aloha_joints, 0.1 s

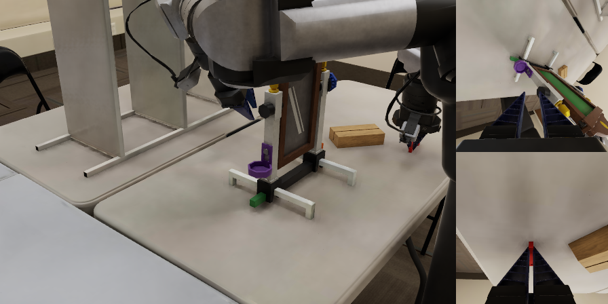R joints -38 -77 75 -117 138 -67 58, 233 -386 14, 4 -21 -98, 99 17 1, 9. L joints -66 72 -53 -93 113 73 32, 387 151 247, -1 -50 -86, 43 -78 45, 32. Camera -206 912 640, 58 -68 -45, -76 -65 0
[-1.144, 1.251, -0.917, -1.620, 1.973, 1.272, 0.561, 0.31, -0.670, -1.352, 1.307, -2.048, 2.417, -1.162, 1.008, 0.08]

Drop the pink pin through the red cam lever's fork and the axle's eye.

[-1.144, 1.251, -0.917, -1.620, 1.973, 1.272, 0.561, 0.31, -0.694, -1.416, 1.287, -2.130, 2.369, -1.192, 1.007, 0.00]
